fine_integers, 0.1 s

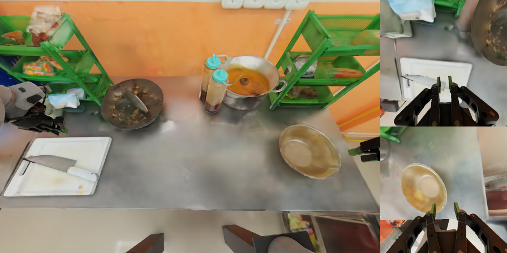R 298 -615 128, 13 29 -95, -40 -86 -31, 53. L 502 490 135, 11 5 -99, 7 -100 -4, 26. Camera 200 2 628, 48 -4 -87, -10 -100 -1
29821,-61521,12786,-27625,6037,-999,5302,50219,49019,13527,-30903,-1016,-1765,2596

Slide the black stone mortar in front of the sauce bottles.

29826,-61518,12783,-27629,6052,-981,5299,51653,44484,15515,-30376,-1378,-2657,2637
